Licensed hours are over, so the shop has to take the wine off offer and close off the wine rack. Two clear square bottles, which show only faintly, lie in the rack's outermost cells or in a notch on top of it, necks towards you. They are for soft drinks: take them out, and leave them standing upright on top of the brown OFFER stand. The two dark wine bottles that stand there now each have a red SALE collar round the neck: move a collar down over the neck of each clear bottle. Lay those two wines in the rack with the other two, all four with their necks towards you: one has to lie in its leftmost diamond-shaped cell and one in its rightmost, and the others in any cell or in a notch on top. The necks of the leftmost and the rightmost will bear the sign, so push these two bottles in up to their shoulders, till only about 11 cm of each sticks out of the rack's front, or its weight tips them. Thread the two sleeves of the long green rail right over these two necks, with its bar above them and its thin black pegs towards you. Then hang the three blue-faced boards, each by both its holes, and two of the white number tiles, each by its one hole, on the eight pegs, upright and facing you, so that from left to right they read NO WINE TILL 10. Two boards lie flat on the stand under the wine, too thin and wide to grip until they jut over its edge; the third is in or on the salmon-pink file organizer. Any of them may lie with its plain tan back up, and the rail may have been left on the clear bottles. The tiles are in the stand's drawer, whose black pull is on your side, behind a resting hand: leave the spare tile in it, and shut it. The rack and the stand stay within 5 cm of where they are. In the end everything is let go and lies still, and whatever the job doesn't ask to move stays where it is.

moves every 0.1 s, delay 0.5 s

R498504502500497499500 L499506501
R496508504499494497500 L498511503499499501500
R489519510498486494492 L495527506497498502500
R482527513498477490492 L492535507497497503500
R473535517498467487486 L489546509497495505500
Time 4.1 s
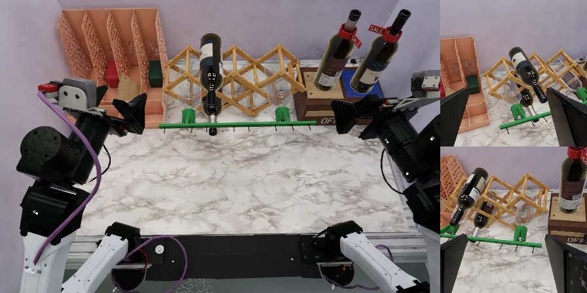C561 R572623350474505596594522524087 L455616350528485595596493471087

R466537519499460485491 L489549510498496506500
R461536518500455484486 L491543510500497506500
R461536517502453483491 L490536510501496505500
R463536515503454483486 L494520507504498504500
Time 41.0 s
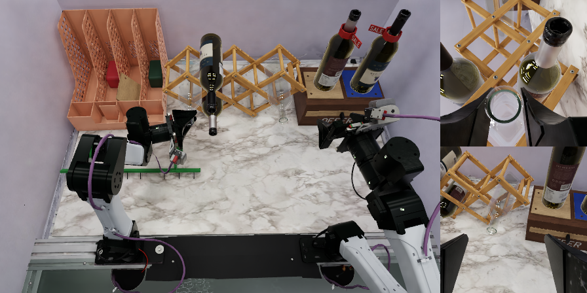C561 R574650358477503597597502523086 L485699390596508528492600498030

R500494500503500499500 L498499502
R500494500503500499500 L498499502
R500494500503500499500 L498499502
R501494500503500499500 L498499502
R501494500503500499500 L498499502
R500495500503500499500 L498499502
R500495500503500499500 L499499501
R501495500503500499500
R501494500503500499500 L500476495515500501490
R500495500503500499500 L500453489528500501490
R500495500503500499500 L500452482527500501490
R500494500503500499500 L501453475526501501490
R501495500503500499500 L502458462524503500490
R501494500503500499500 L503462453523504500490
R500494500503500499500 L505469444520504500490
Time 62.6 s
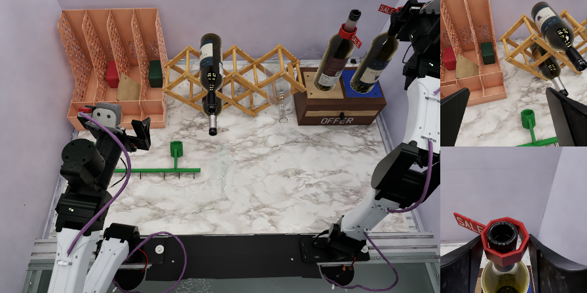C561 R626626429504497600600499496047 L449648357519500598598500481086

R483499455496498500490
R475490445500496500490
R459490439504490499490
R446500439505485498490
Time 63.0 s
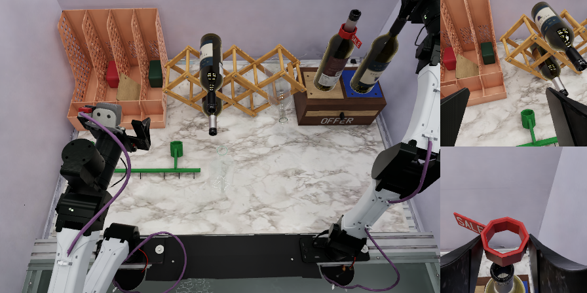C561 R626617429504498600600499496047 L449648357519500598598500481086

R436514441504480499490
R433518446504477499490
R429520449504476499490
R430521449505475499490
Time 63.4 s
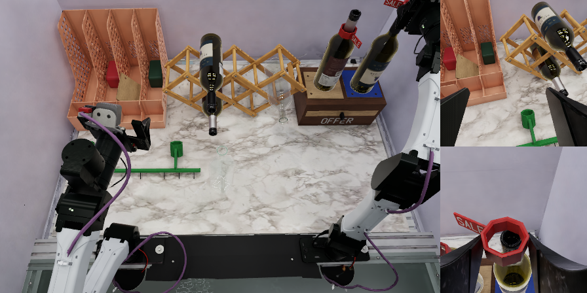C561 R621620418503504600600502497047 L449648357519500598598500481086

R429522447504476500490
R430522446504476500490
R431523446504476500490
R433526446503476500490
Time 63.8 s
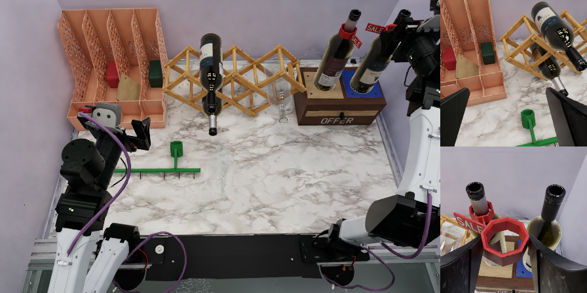C561 R604627400487505599599502513047 L449648357519500598598500481086

R435530447502477500490
R436532448501478501490
R437533449501479501490
R439534450500480501490
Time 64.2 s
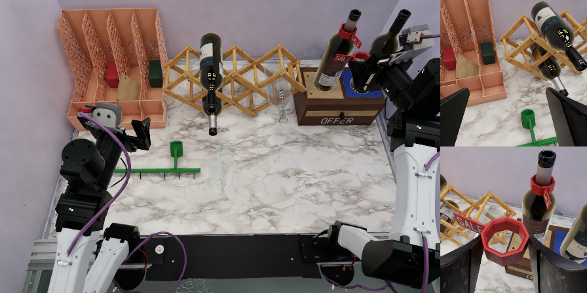C561 R583634384465502594594502535047 L449648357519500598598500481086

R442534452500482501490
R445535455500484501490
R448536458500486501490
R451534460500488501490
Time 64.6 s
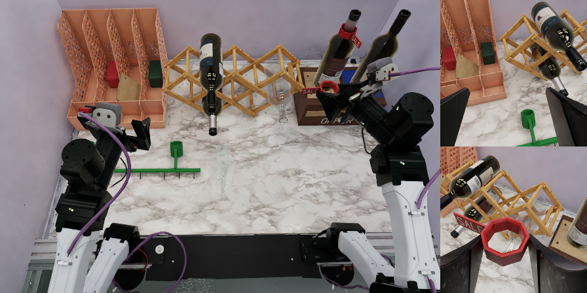C561 R558643364440501580580502560047 L449648357519500598598500481086

R457529468500491501490
R463525473501494502490
R475517484502498502490
R481513490502500503490
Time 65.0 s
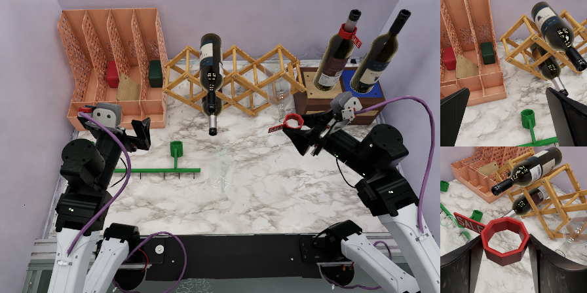C561 R540650347423500564564502577047 L449648357519500598598500481086

R490509498502501502490
R494507501502502502490
R498506502
R498506501
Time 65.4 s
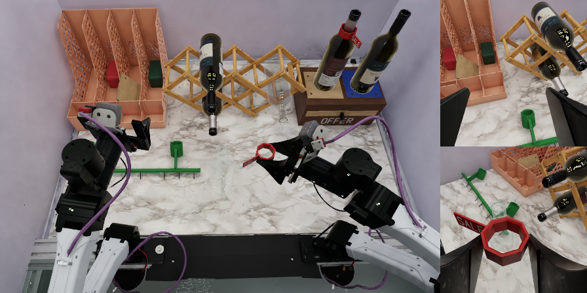C561 R525659333414501551551502586047 L449648357519500598598500481086

R499507501
R499509500
R498509499
R498509499
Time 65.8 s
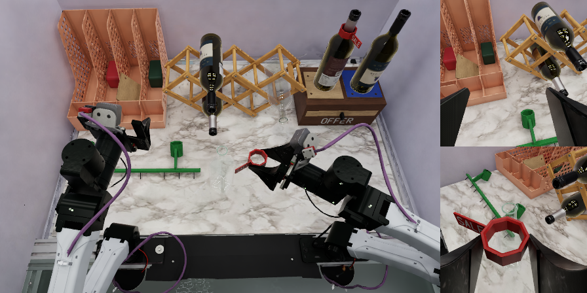C561 R523659333415499552552502585047 L449648357519500598598500481086

R498509499
R498509500
R498509500
R498509500
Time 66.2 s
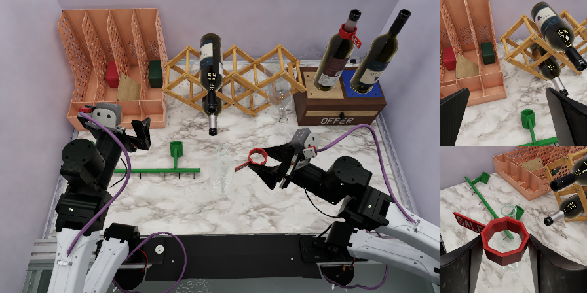C561 R524658334415499553553502585047 L449648357519500598598500481086

R498509499
R498509499
R499508499
R499505499
R499504499
R499505499
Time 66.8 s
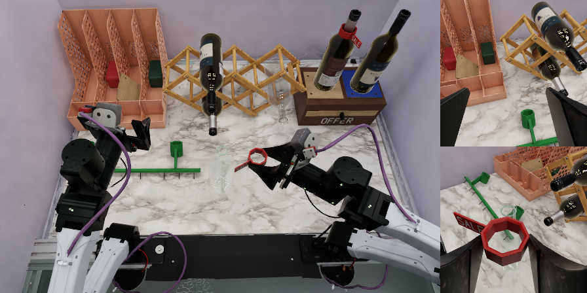C561 R523659334415498553553502585047 L449648357519500598598500481086

R499505499
R499505499
R499505499
R499505499
R500504499
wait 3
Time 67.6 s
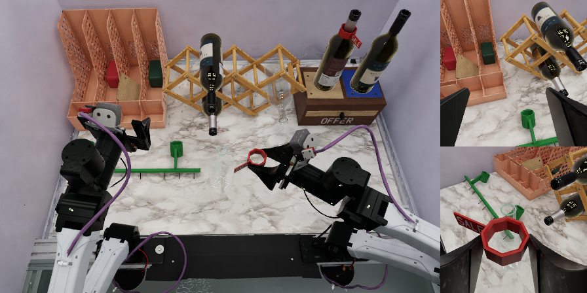C561 R523659334415499553553502585047 L449648357519500598598500481086

hold
hold
hold
R496500502
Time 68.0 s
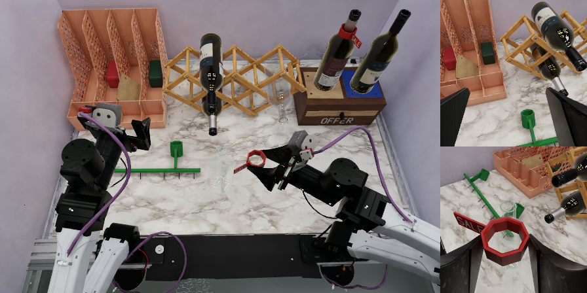C561 R523661334415499553553502585047 L449648357519500598598500481086

R492500504
R482498511
R472497516
R463495522
R459486524502499503490
R458472525504500506490
R458465525505500508490
R468468518505500509490
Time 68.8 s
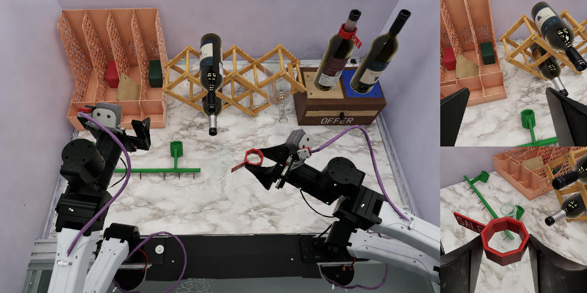C561 R519663336415501553553502585047 L449648357519500598598500481086

R479478514505500508490
R491488507504500507490
R496494504503500506490
R498498502502500504490
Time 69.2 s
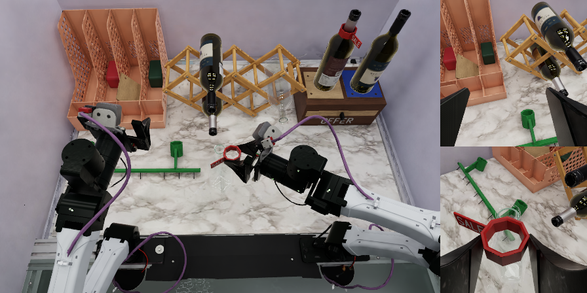C561 R506668344415508552552502585047 L449648357519500598598500481086

R499503501
R498502501
hold
hold
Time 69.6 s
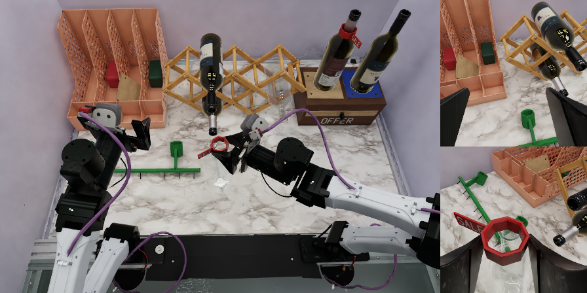C561 R501665347415501552552502585047 L449648357519500598598500481086

hold
R499502501
R500502500
hold
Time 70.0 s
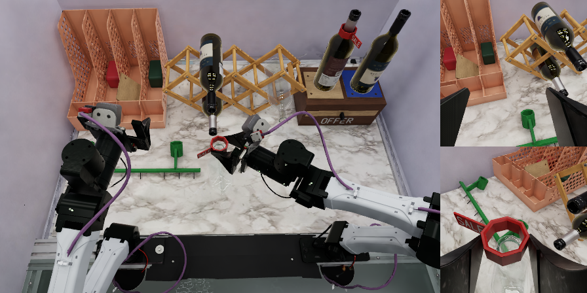C561 R501666347415500552552502585047 L449648357519500598598500481086

hold
hold
hold
R501495499
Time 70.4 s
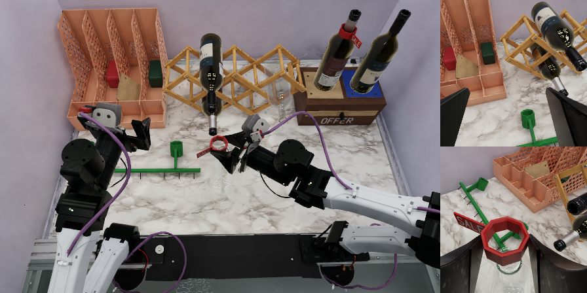C561 R500666347415500552552502585047 L449648357519500598598500481086

R503490499
R505482499
R508474498
R507479498
R506486499
R504499501
R503509502
R503510502
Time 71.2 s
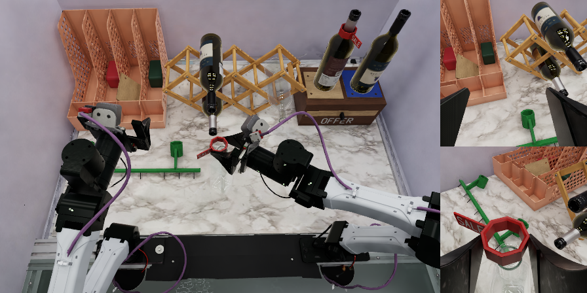C561 R501667346414502552552502586047 L449648357519500598598500481086

R502506502
R501499502
R501495503
R501497503
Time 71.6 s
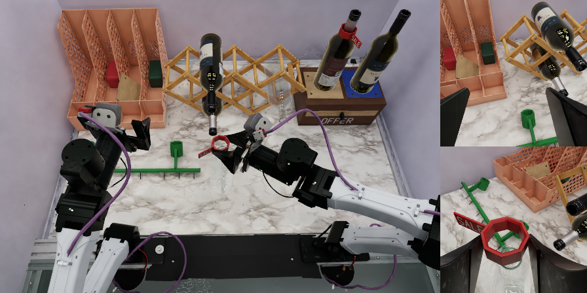C561 R502665346414500551551502586047 L449648357519500598598500481086

R501498503
R501499503
R501499502
R501499502
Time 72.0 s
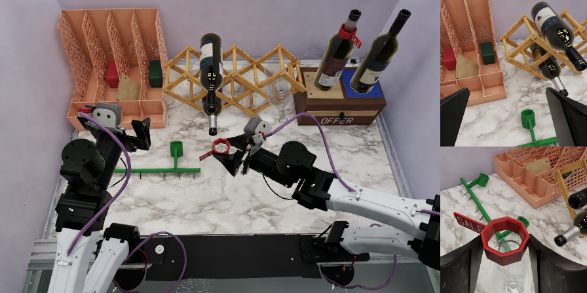C561 R502667346414500551551502586047 L449648357519500598598500481086

R501500502
R502499503
R501500502
R501500502
R501500502
R501500503
R502499503
R501499502
R501500502
R501500502
R501500502
R501500502
R501500502
R501500502
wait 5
R499502500
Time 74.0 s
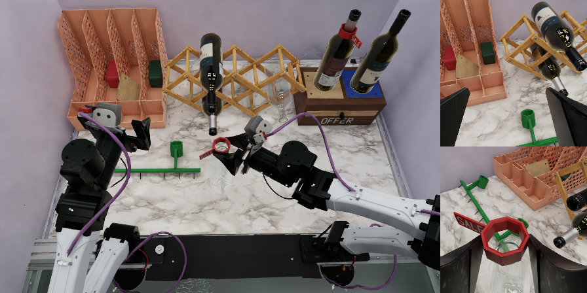C561 R502666346414500552552502586047 L449648357519500598598500481086

R498505501
R498508501
R498511501
R499512500
R499512500
R499518500
R499524500
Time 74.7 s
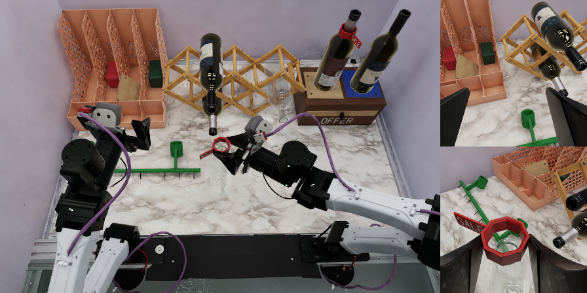C561 R502667346415500552552502585047 L449648357519500598598500481086

R499525500
R499520500
R499516500
R499512500
